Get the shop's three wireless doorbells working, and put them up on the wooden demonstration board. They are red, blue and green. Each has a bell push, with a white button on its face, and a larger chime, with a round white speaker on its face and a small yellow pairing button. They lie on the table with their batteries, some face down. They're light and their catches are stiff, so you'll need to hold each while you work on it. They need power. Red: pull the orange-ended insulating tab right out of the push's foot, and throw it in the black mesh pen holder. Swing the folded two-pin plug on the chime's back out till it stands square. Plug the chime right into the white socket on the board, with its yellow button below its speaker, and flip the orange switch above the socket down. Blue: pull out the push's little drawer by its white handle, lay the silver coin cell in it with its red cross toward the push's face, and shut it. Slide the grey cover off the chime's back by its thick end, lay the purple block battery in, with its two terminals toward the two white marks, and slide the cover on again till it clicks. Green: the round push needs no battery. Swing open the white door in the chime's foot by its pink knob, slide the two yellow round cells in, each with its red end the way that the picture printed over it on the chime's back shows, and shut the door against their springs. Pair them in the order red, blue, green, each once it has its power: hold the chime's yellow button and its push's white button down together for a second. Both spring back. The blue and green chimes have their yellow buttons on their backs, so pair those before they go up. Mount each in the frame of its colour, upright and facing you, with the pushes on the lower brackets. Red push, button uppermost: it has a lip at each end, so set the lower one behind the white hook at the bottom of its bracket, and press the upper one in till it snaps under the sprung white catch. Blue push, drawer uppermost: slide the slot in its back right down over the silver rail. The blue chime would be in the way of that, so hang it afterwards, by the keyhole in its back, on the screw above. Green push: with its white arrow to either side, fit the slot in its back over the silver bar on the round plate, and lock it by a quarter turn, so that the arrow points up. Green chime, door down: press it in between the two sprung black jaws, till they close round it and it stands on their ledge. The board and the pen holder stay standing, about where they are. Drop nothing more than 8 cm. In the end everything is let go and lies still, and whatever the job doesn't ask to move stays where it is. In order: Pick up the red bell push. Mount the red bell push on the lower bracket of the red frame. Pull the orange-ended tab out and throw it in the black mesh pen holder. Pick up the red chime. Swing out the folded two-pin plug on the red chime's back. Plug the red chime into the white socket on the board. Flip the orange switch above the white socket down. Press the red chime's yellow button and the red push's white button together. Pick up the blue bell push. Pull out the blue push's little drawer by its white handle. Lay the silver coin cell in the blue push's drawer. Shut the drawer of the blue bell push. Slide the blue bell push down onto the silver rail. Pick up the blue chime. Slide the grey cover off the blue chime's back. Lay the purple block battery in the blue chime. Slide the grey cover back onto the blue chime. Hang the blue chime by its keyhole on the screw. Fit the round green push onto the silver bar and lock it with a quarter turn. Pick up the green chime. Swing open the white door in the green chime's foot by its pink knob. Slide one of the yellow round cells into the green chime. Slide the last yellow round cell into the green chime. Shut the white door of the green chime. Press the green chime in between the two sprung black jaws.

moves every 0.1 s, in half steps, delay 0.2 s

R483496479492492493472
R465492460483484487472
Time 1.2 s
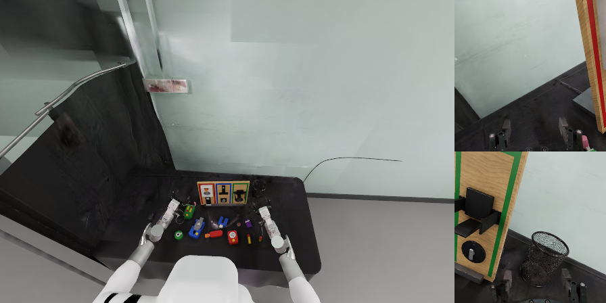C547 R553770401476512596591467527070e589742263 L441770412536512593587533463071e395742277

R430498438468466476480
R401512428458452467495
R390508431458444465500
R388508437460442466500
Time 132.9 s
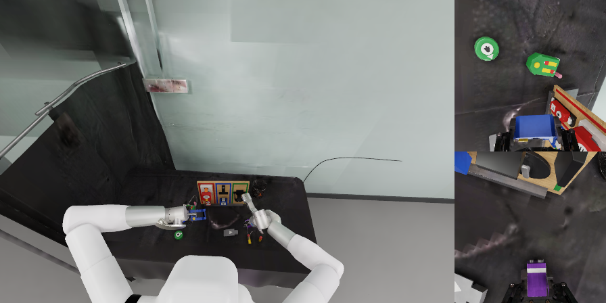C547 R537793378487593535594500535026e598712299 L458758371504591542486459590054e390662319

R500436504
R500456506
R500482506
hold
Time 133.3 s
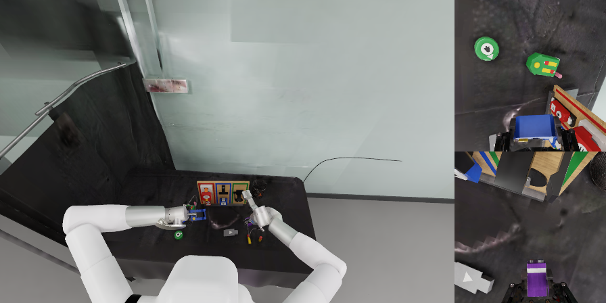C547 R537785378487593535594500535026e599709299 L458758371504591542486459590054e390662319

hold
R494474492502492502490 L526506494492512497490
R485450485504484504490 L551514489486524495490
R456426471513460509490 L581520485479538491490
R433416452519438515490 L603528480473550486490
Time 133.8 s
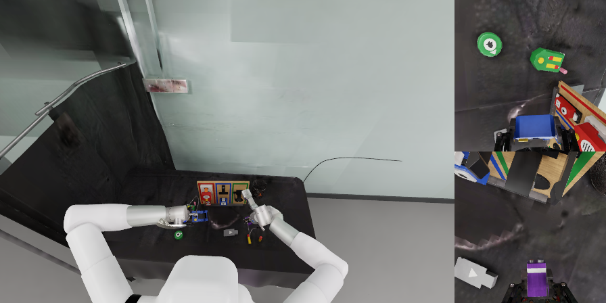C547 R536781377485593535592500539026e601707298 L462759369508592537491463593054e392661320

R422424439527428516490e542450463 L607528481477552483490
R422440437531428516490e536454466 L601530482479548483490
R422458435535432514490 L573524483483534487490e536536528
R422468441537438516490 L548518491489522491490e519534519
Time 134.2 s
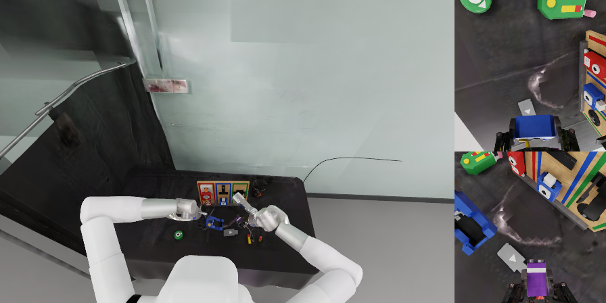C547 R521766367459583537566499575026e608700293 L482763365528595515521479595054e402660326

R443492455525456510490 L524508497496510494490
R464510474514476505490 L508504500
R483510491506490502490
R494508492
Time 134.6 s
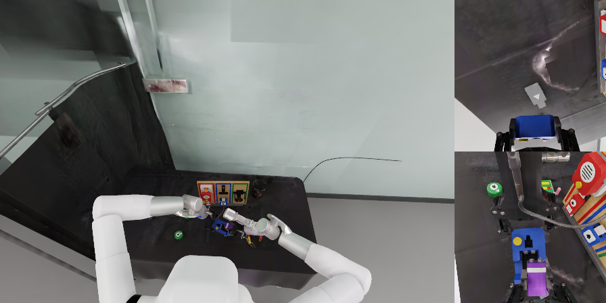C547 R508760358438571535535485593026e611697289 L491766363535594505533483593054e407664330

hold
hold
R498514500516508495490
R494524502531516488490
R489526487517508491490
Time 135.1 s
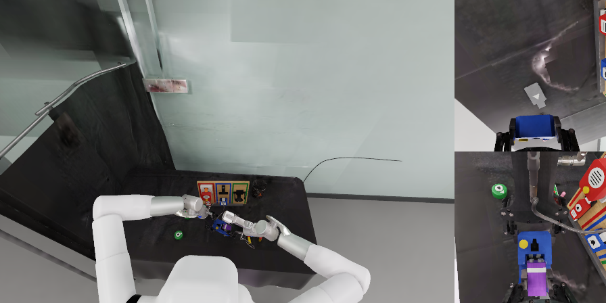C547 R507761358438569537533480592026e610698289 L491766364535594505533483593054e407664330

R487520487
R496510498
R498506496496500502490
R498504498482494505490
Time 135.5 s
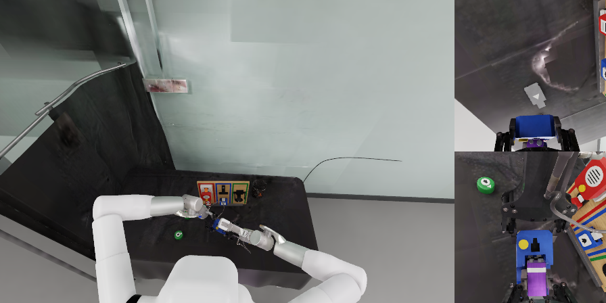C547 R506765358444568548537469588026e610701289 L491766364535594505533483593054e407664330

R500506502470488508490
R500506508480492505490 L500498504
R497510510494498502490 L500498504
R494514506
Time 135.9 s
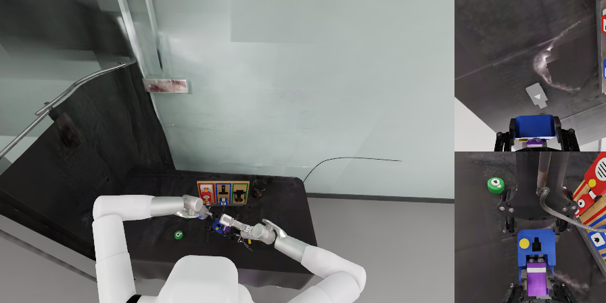C547 R506767357439571536533482592026e609700291 L491767363535594504533483593054e407664330

R494516504
R498510502
R498504500
hold
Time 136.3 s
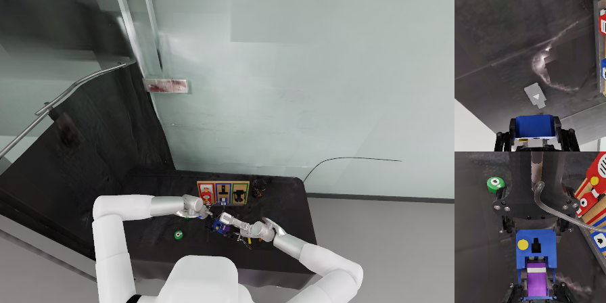C547 R505769359439571535533483593026e608701292 L491766364535594505533483593054e407664330

hold
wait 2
R500502500500500500514
R500500500500500500511
R500500500500500500509
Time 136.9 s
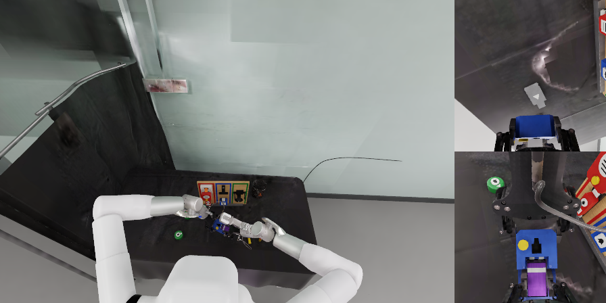C547 R505769359439571535533483593026e608701293 L491766364535594505533483593054e407664330

hold
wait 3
R504490498
R508482494
R511464491
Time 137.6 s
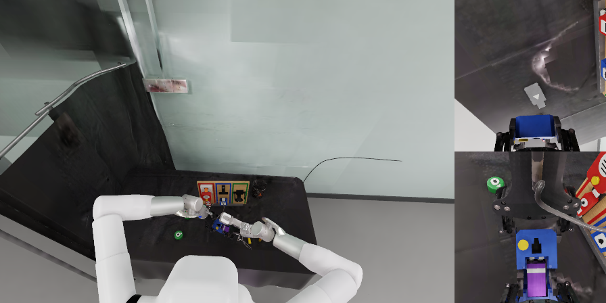C547 R505769358439571534533483593035e608701292 L491766364535594505533483593054e407664330

R513452491
R508466498
R502486502
R500496502
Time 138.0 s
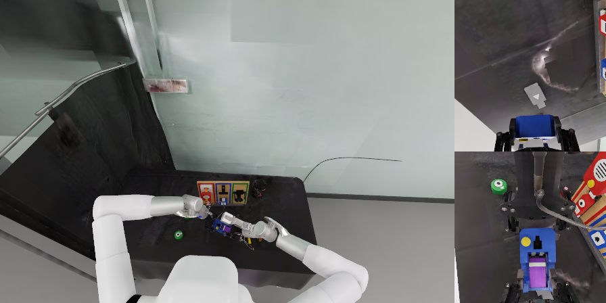C547 R507764356439571534533484593035e610698290 L491766364535594505533483593054e407664330

R500496502
R500496502
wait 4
R518510501495496488500 L478498501500492500490
R534522502493490478500 L458496503500484500490
R547552519485480459500 L426492505498472502490
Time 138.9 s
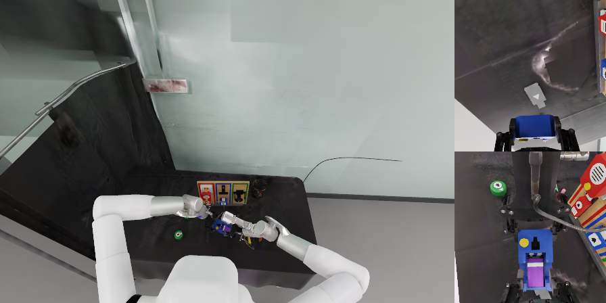C547 R507763356439572533532484593035e610697291 L490766364535594505532483593054e406664329

R556580529479474445500 L408490504498466502490
R549576541476472443500 L402490506500466500490e415514449
R545570539475470445500 L406492504500468498490e416522445
R528546532482478463500 L434494502500476498490
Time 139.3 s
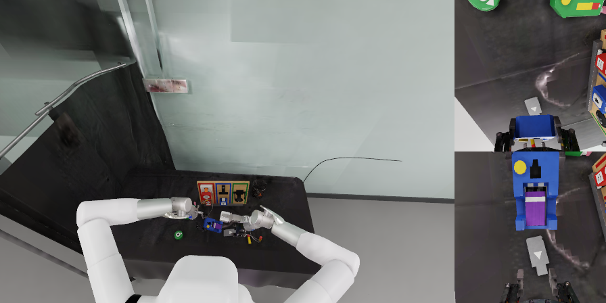C547 R518775359461591515513490599035e603694301 L476765364532594511514483598054e395664324

R515530523491488477500 L458496501500484500490
R509516511495494488500 L482498501500492500490
R502506504 L492500500
R502502502
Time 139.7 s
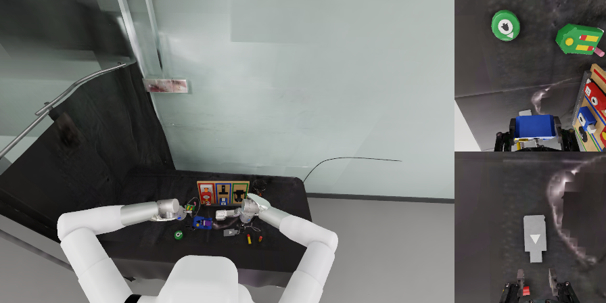C547 R523783364482598500498500600035e590690315 L464764365531594516500483599054e385666316

hold
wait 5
R498520500
R494538500
R492552495
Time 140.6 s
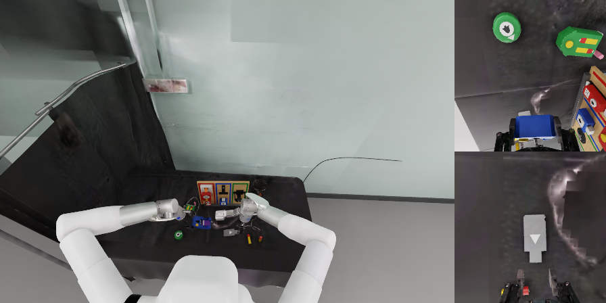C547 R523784364483599499497500600035e588690316 L463764365531594516499483599054e384666316

R492552495
R494538494
R496524494
R498512498
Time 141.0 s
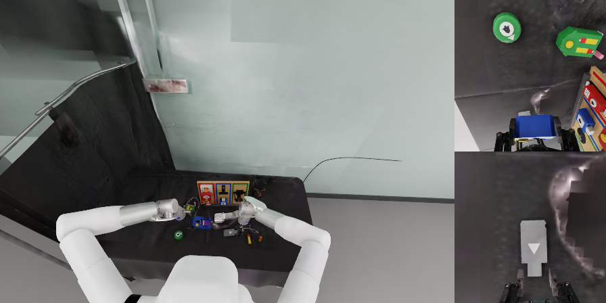C547 R521792364483599499497500600035e586694317 L463764365531594516499483599054e384666316

R500506498
R500502498500500500473
R500502498500500500473
R500502498500500500481
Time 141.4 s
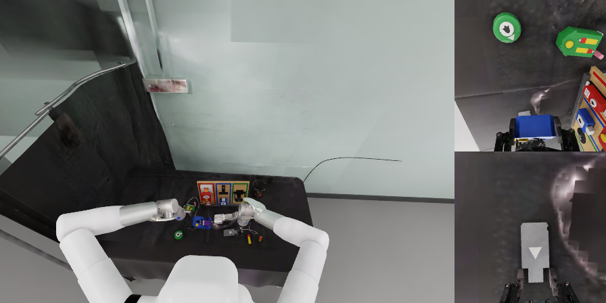C547 R521794364483599499497500600032e585695317 L463764365531594516499483599054e384666316

R500502496498500500490
R500502498498500500490
R500502498500500500490
R500488498
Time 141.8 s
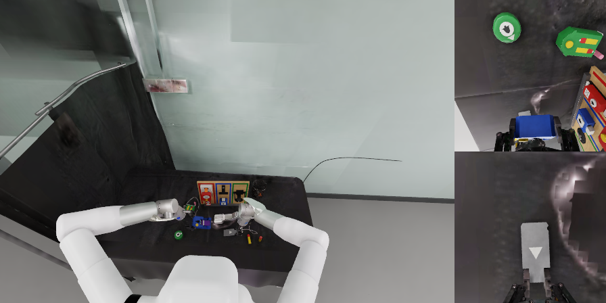C547 R521795364483599499497500600019e585695317 L463764365531594516499483599054e384666316

R500474498
R500448502
R498432506
R497452508
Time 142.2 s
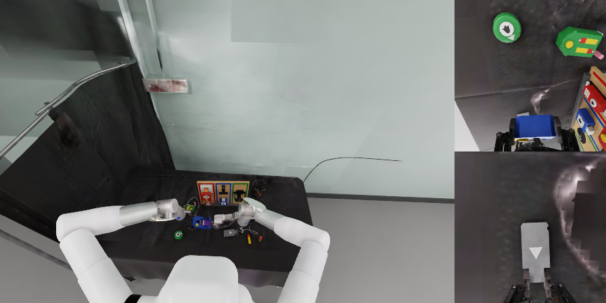C547 R521792363484599498497501600019e586694317 L463764365531594516499483599054e384666316

R498480508
R500496504
R500496504
R500496502
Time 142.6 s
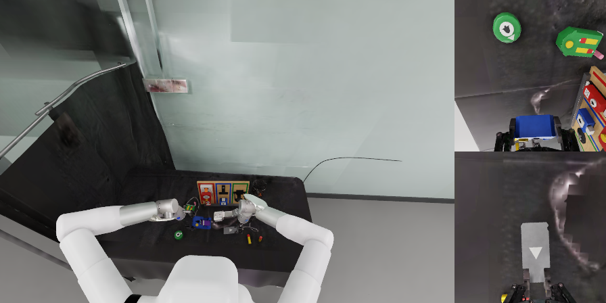C547 R521785364483599499497500600019e587690317 L463764365531594516499483599054e384666316

R498496502
R498496502
R500496502
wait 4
R496474502502500504490 L508512498501496490490
R494448502502500508490 L514522493503492482490
R479436515516504533490 L519538485502488470490
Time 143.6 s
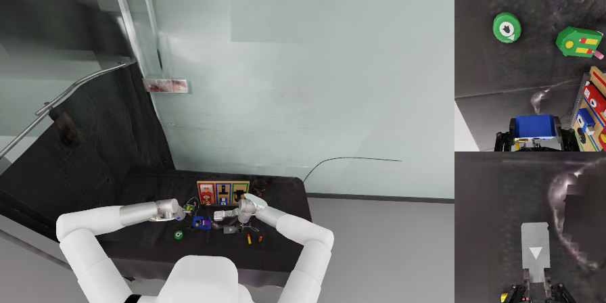C547 R521784364483599499497500600019e588690316 L464764365532593517498483598054e383667315

R463438522527506554490 L525546484504486462490
R471476510519508543490 L517540483500488470490
R474506500507504524490 L509530483497492482490
R482512495503500510490 L506512494500498492490e491524491
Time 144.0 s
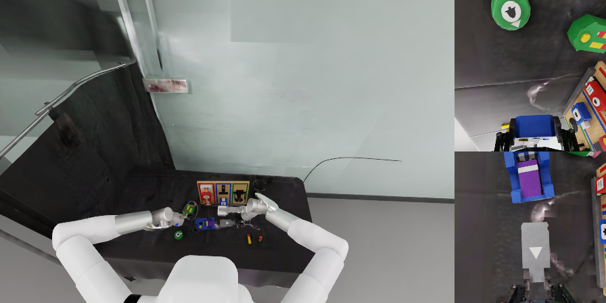C547 R516773368459591512501487599019e597690309 L468770364549584523486481597054e378675311

R496506496 L502504498e496516494
hold
hold
hold
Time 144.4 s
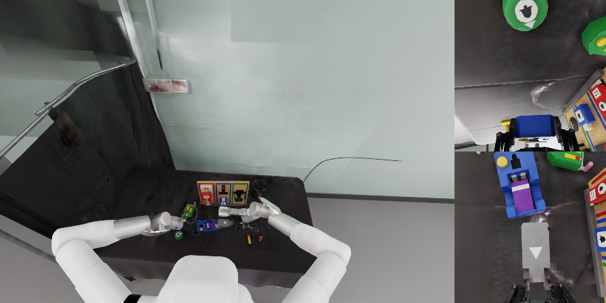C547 R513773367453587515503485599019e599693306 L469773362553581524483482597054e376679309

R492502498
R488502497
R484500495
R484500495500500502490
R486506497
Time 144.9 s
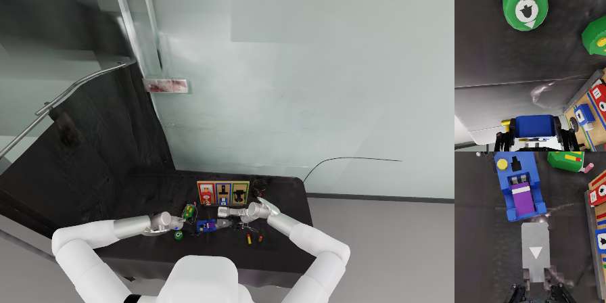C547 R512774367453587515503485599019e599694307 L469773362553581524483482597054e376679309

R490512499
R495510490
R501506484
R500504492502490498490
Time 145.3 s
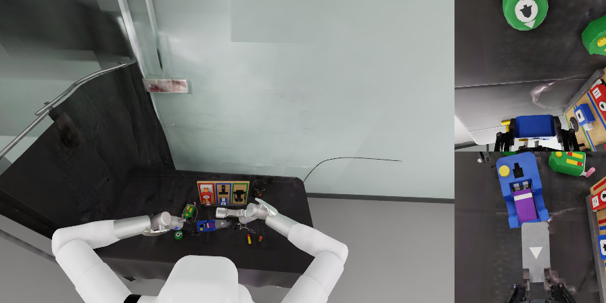C547 R509774367452586515503484599019e598694308 L469773362553581524483482597054e376679309

R496502506502480496490
R497498510502484496490
R497498510502486496490
R499498512502484496490
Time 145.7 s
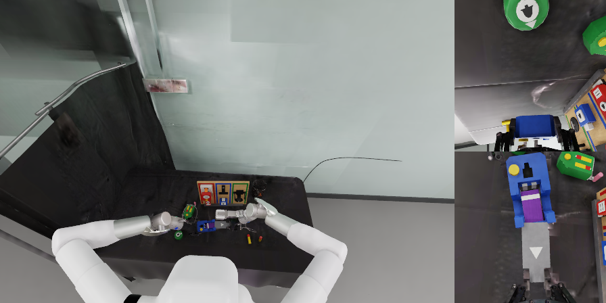C547 R509775366452587512495483598019e597694309 L469773362553581524484483597054e376679309

R497498512502484496490
R495498508502492498490
R492498504
hold
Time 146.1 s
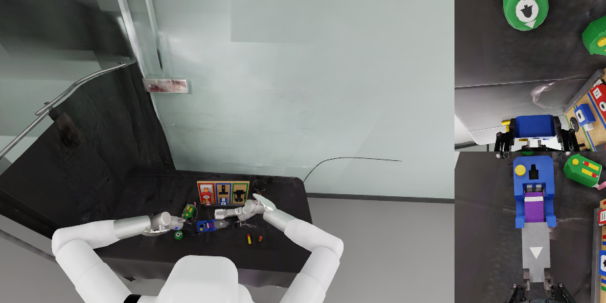C547 R508774368453588508485482597019e594692311 L469773362553581524484482597054e376679309

hold
hold
hold
hold
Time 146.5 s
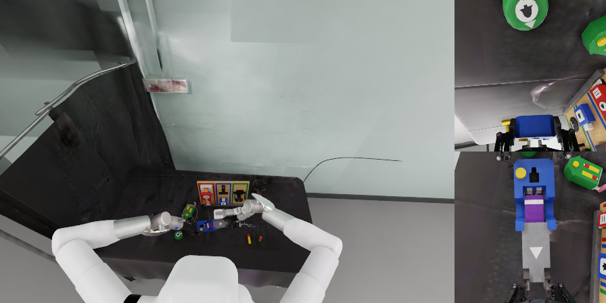C547 R507774368453588508484482597019e593692312 L469773362553581524483482597054e376679309

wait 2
R482498495
R465496492
R467496492
R472496494500498502490
R474498494
R471498492
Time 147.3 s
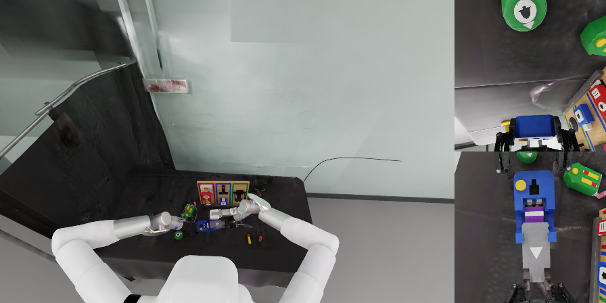C547 R502774368453588509485482597019e591693314 L469773363553581524483482597054e376679309

R476498493
R484498495498498502490
R486498495
R486498495
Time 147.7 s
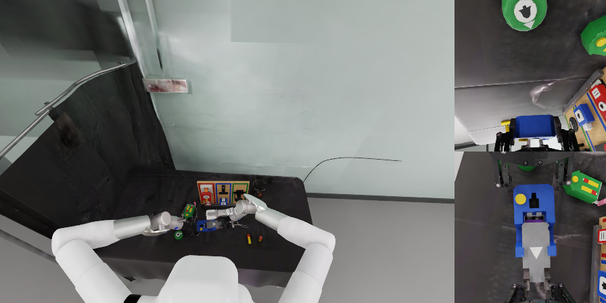C547 R498773367453588509484482597019e589693315 L469773362553581524483482597054e376679309

R482498495
R482498495
R486498497
R492498498
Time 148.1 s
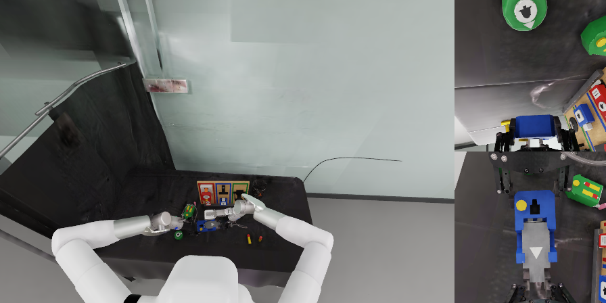C547 R496773366453588508484483597019e588693316 L469773362553581524483482597054e376679309

R496498498
R496500498
R496500498
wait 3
R498498498500500502514
R498498498500500502513
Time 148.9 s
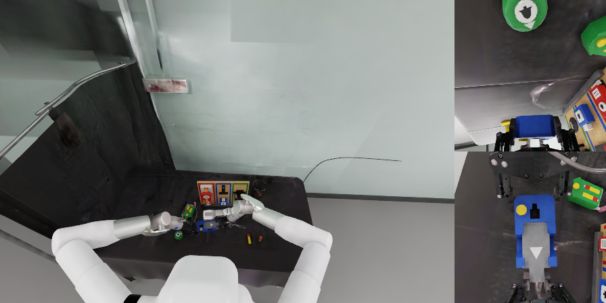C547 R495773366452588508484483597019e587694316 L469773362553581524483482597054e376679309

R500500498500500500510
R506504502
R504502502
R504502500
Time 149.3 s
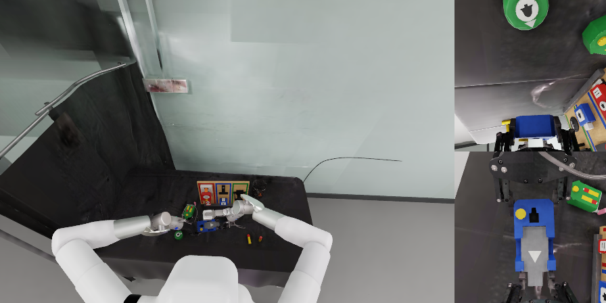C547 R494773366451587508484482597030e587694316 L469773362553581524484482597054e376679309

hold
R506494500
R510484499
R516470499
R520460499
R522464501512510503538 L514506503488490495490
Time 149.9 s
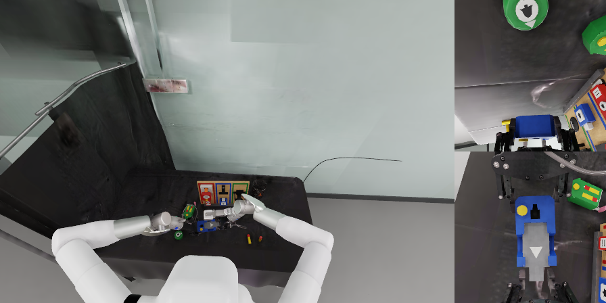C547 R496771365452587508484483597030e589693315 L469773362553581524484482597054e377680310

R522472501524520507538 L528510506475478490490
R523490491539534512527 L549504513461466484490
R525500488549544515508 L561496516451458481490
R525508476549546519500 L567486520447456481490
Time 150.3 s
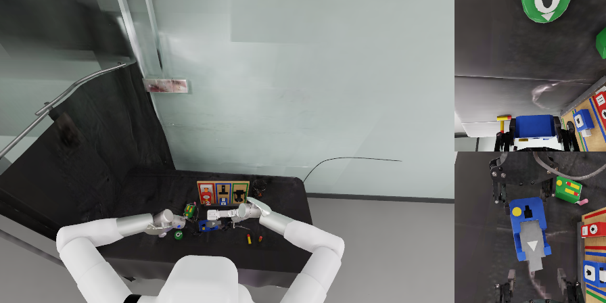C547 R500765367451584526496469595063e596693309 L473774363555581519471497596054e379681313

R521506479551544521500 L565482518445456483490
R521508479552544523500 L567474520443456485490
R521510479550542527500 L567468520443458487490
R519508481550540529500 L567460520443458489490
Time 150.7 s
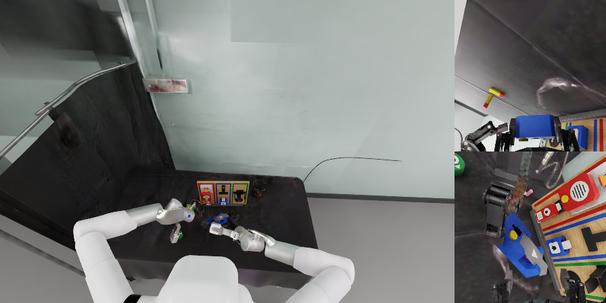C547 R506763368459556571532435569067e604706295 L486770366561579506445538574054e387685320

R519506485552538527500e457602453 L567458520441458494490e554514533
R515502489550536527500e445598457 L565452518442462496490e558504534
R518498495548534527500 L563446516444464495490
R510492505535522518500 L543454515462476500490
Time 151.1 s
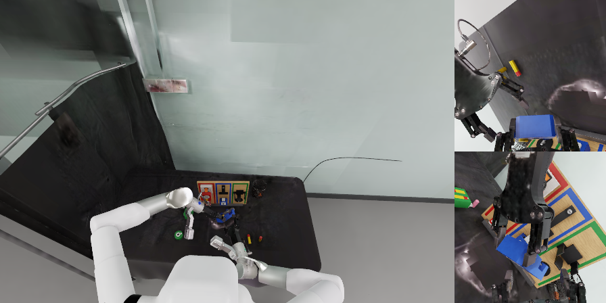C547 R510760367476513596560425526067e599724285 L500762369567574492431565530054e397687327

R505492512521514511500e464542476 L525466512480486501490
R505490510510508505500e483526477 L510486505492494500490
R504504502 L502498504
hold
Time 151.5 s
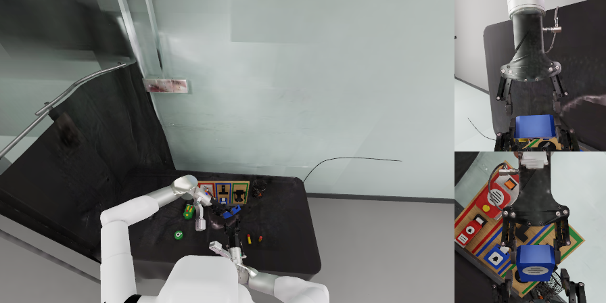C547 R512758368490489599571430499067e590736281 L508753371569570485429570502054e405685331

hold
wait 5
R501498514
R501496524
R501494524
